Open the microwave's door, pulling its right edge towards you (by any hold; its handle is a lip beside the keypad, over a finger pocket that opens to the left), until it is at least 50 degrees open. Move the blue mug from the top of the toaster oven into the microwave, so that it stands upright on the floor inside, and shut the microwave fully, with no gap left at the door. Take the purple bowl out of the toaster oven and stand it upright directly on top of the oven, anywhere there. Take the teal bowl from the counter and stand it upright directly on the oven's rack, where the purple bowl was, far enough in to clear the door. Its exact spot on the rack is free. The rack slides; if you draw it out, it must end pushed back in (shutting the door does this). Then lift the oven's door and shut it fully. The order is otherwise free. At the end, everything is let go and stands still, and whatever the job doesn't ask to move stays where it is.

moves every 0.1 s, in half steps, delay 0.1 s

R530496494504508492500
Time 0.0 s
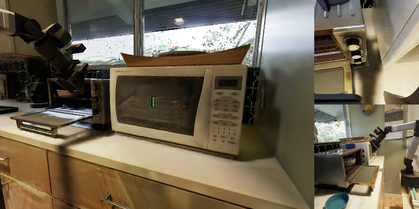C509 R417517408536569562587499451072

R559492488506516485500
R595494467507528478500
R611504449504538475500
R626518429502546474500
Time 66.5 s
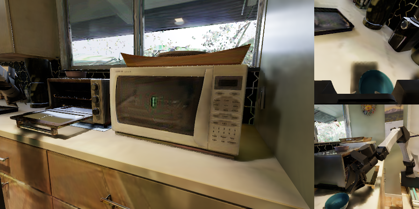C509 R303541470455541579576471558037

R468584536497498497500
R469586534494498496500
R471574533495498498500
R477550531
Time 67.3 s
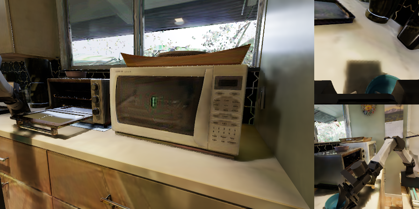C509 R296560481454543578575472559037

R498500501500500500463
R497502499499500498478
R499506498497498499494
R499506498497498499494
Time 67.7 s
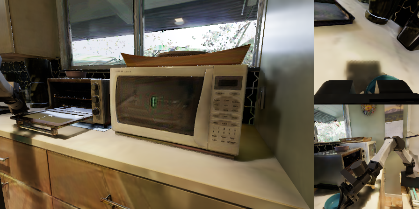C509 R296559481454542578575472559006

R499506496497498499494
R501506496
R501508496
R501506497
R501506497
R501506497
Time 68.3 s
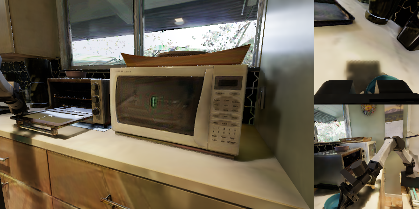C509 R296559481454542578575471559006

R501506497
R501506497
R501506497
R501506497
R501506497
R499506498
R499506498
R501504497
R504490492495500498494
R506476487492500494494
R508446480492494490494
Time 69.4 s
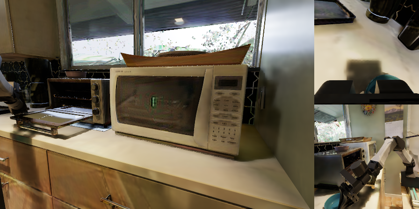C509 R296560481455544577575472560006

R507418472495488487494
R510388448502474487494
R510358431509464489494
R519334409514460497495
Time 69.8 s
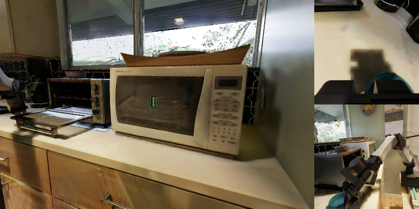C509 R299559473455559567567472569005

R530320397518462504495
R554332393517474507495
R575352394515484507495
R609378412512502504495
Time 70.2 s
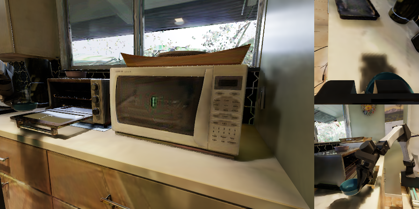C509 R304540455444559559554471579005

R633394425513514502495
R641404443516522503495
R644408452516524503495
R631418470516518505495
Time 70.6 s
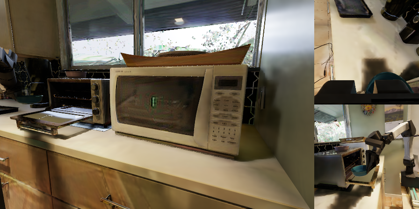C509 R324528442449558563559471575005

R616430481518512504495
R595448493516508503495
R579462496513508500495
R547468494511504501495
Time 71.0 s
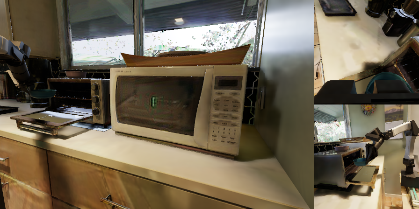C509 R343521441454555570567470568005

R524468490511500501495
R509468489511498501495
R509468489511500501495
R511468488513500500495
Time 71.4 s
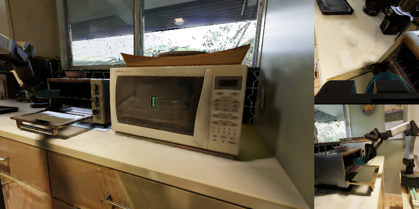C509 R346522442455555570567470567005

R511468488511502501495
R508468493511502501495
R506476498508500499495
R504490501
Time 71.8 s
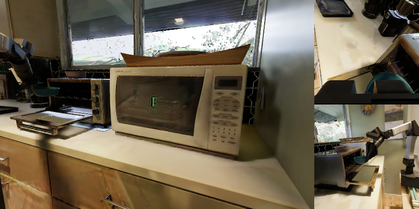C509 R347518440454553572567468566005

R503498503
hold
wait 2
R508500523504496501495
R515500543508494499495
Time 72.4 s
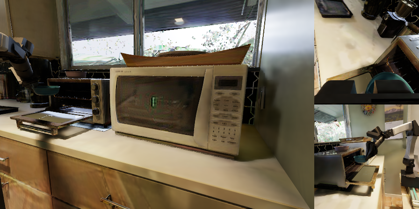C509 R348517440455551573567466566005

R529506566509494497495
R534518579507494496495
R534510588509496495495
R533498588513498494495
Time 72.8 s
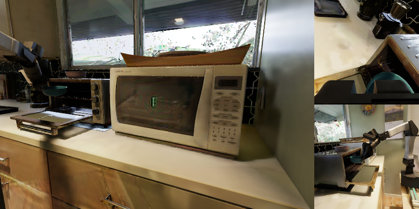C509 R354519449455549575567462564005

R524490583517498494495
R520490576518498492495
R517500562514498493495
R515508556511498494495
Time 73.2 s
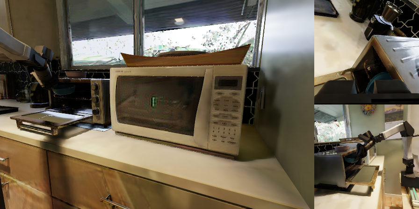C509 R359519460457543579565454560005

R514520546505498496495
R512528540499498498495
R505520532
R500508525
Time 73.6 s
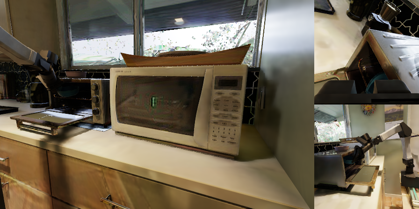C509 R361522465458542580564452559005

R497496522502498499525
R498496520502500499525
R498496520502500499521
R498500518
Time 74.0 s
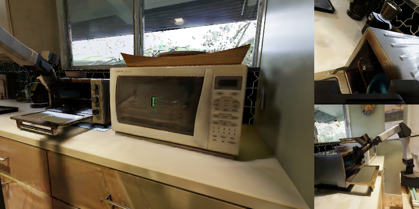C509 R362523466458543580564452560030

R498502513
R499504509
R498504505
hold
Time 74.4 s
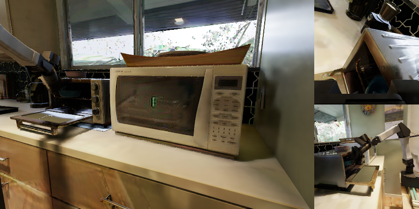C509 R362523468458542580564451560029

R503480509516500499508
R510460516535502496508
R518466502539502491506
R526464491543506483500
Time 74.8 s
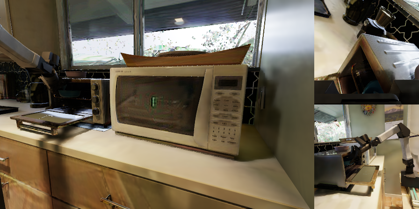C509 R362521471457536583564447556033

R534462476542510475500
R540462463540514469500
R540468457534518463500
R538480457528520459500
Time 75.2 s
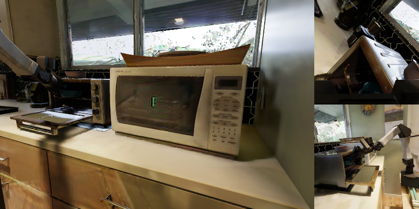C509 R364517471461518590558428539035

R533490461522520452500
R528496465517522450500
R519500468512520449500
R516500471508518449500
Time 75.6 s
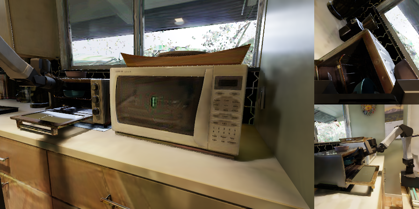C509 R369516468471514595545415527035

R514498478506516456500
R509496484503512461500
R507498489502510470500
R505502496500506477500
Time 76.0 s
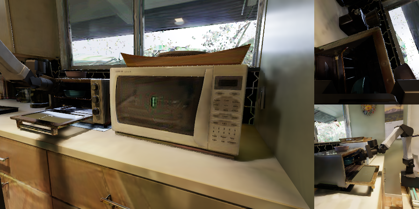C509 R370516467481516597524405521036

R508504506499504485500
R512506515498504494500
R509506514
R504506505
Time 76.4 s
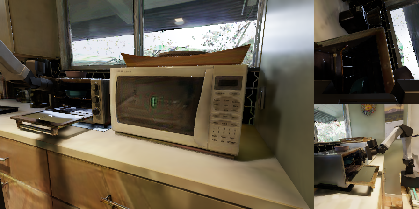C509 R370515469483516597518404519036

R504504499
R504504499
R504504499
R504504499
R503506497
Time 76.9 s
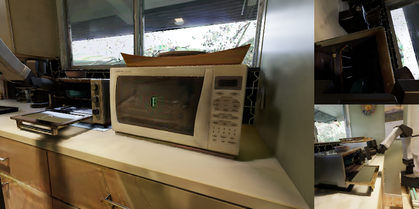C509 R370515469483516597518404519036

R503504497
R501502497
hold
hold
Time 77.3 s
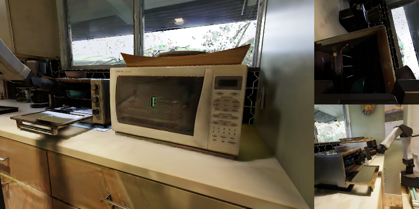C509 R371516469484517597518404520036

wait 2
R498500475
R494498453500502500500
R494498426
R490488410500504500500
R489482407503512497500
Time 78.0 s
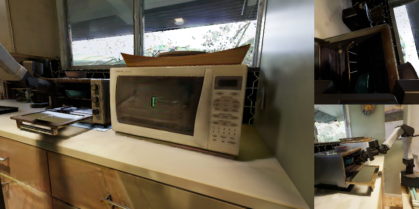C509 R371517465486519597518404522036

R495486406505522496500
R481502409502536493509
R472512412501546489509
R449522414500548487511
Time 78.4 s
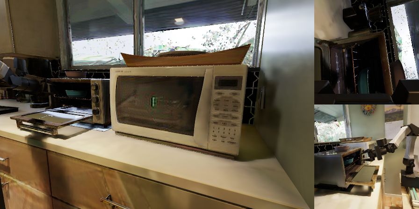C509 R365515450494518598516403519042

R446528411502552487507
R437532410504554486512
R428544408503556484507
R417546408505556484512
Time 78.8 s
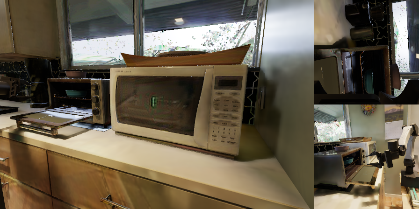C509 R347518437511517598509402516056

R408526411515554488508
R404528423522542497513
R405542433522532501508
R436564461513518500506
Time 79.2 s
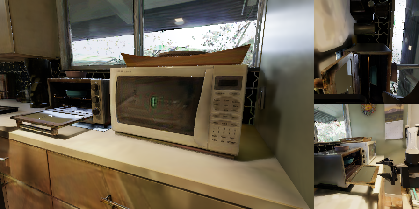C509 R326526425529510595503401510070

R459578485506508500500
R489574499500506494500
R504568507494504487500
R506540506497502491500
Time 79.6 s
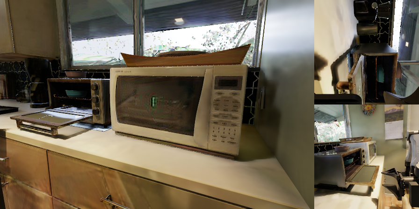C509 R319539421533507594501400507073

R504516505
R504504505
R506504504
R506504504
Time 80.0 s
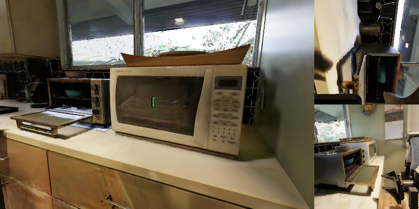C509 R319542422533507594499400507073

R506504504
R505506502
R503504501
hold
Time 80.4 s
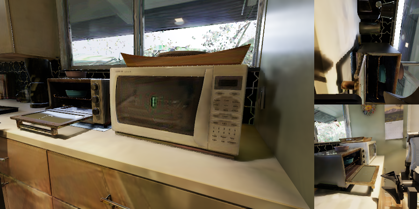C509 R320542422534506594499400507073

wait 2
R503500520500496500500
R506498542500494500500
R514500559497494497500
R514500565496492495500
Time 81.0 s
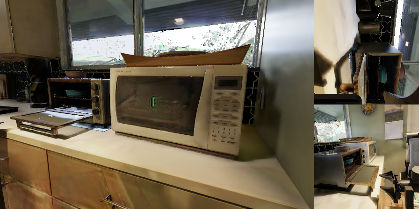C509 R322542426534506594500400507073

R510496560497492497500
R507492557497494497500
R502476542494496496500
R500460530491496493500
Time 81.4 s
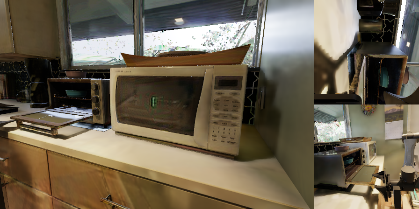C509 R327542434536507593497400509073

R496432520493494498500
R492396520501494508500
R491366529508494518500
R493360534512494521500
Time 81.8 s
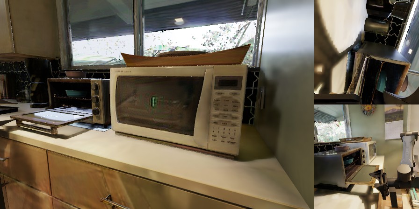C509 R328539437536514592486403520073

R500364542512494521500
R504368547510494522500
R508372552509494520500
R511374557512494521500
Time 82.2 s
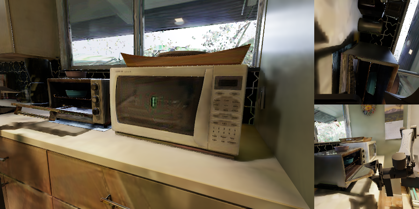C509 R329527442536516592488403521074

R516378564512494521500
R519384567511492519500
R521392567513494519500
R522400564512494517500
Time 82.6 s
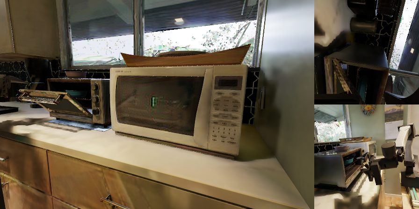C509 R332516452536517592493403521074

R520416557509494514500
R516434552508494510500
R511454549504494507500
R509472550499492503500
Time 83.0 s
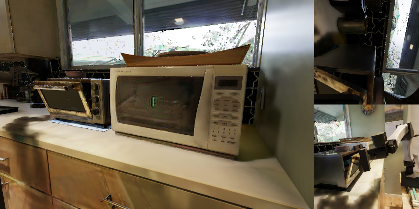C509 R338503463535515592501401516074

R508488552496492501500
R508494554496494501500
R509490552
R509486545501496504500
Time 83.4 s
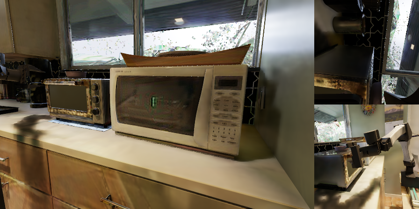C509 R341501471535516592501401517074

R503486528
R498488518
R500488517
R500488517
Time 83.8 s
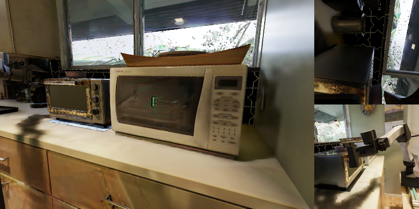C509 R342501473536517592501402517074

R500488517
R500488517
R500488517
R500488517
R500488517
R500488517
R500488517
R500488517503496503500
R500488517
R494486496503498503500
R488482472503500503500
R478478442
R471476415501502504500
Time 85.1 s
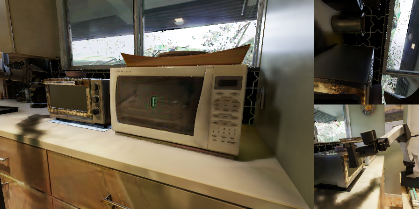C509 R342501473537517591501402518074

R460464397
R462450395507500508500
R473448410509498507500
R483456426507498508500
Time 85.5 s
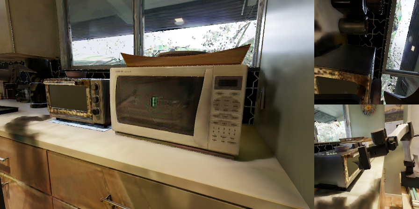C509 R335501462535518592499402520074

R493468449506500504500
R501476466504500505500
R504480475
R505478479504500505500
